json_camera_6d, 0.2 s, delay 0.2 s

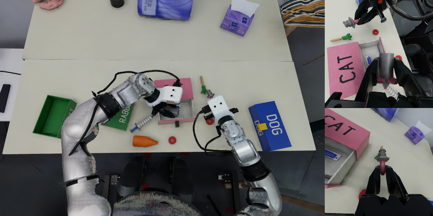R 192 -25 660, -13 -61 78, 88 -44 -20, 11. L 38 13 608, 62 48 62, -23 87 -44, 30. Camera 691, 3 -27 -96
{"right": {"position": [0.192, -0.025, 0.660], "rotation": [-0.468, -0.658, -0.591, 0.875, -0.439, -0.204], "gripper": 0.011}, "left": {"position": [0.038, 0.013, 0.608], "rotation": [0.750, -0.125, -0.649, -0.233, 0.869, -0.436], "gripper": 0.030}}

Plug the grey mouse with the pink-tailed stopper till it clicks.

{"right": {"position": [0.168, -0.018, 0.628], "rotation": [-0.715, -0.414, -0.563, 0.663, -0.659, -0.356], "gripper": 0.000}, "left": {"position": [0.035, 0.007, 0.608], "rotation": [0.760, -0.124, -0.638, -0.227, 0.870, -0.439], "gripper": 0.000}}
